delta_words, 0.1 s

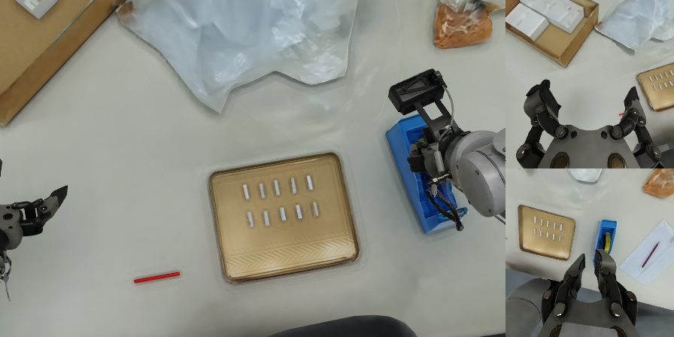R 255 962 273, -18 91 38, 90 0 43, 17. L -336 939 214, 9 59 80, 99 1 -12, 121. Camera 1201, 0 97 24, 100 0 0

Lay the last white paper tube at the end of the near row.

R right 5 tipaway 0 close 1
